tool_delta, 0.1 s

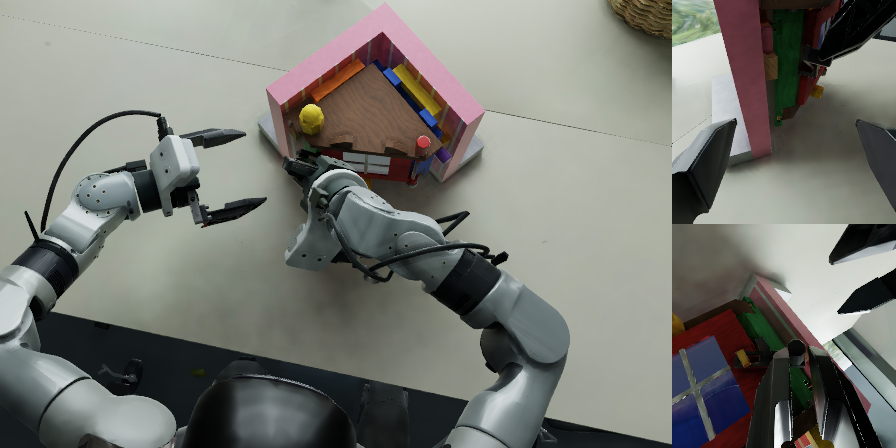R -36 791 277, -39 72 58, -84 -53 9, 11. L -105 816 283, 93 20 31, 31 0 -95, 82. Camera 936, 0 97 25, 100 0 0

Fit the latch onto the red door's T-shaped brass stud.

R501497505516499492489 L500500500500500500501
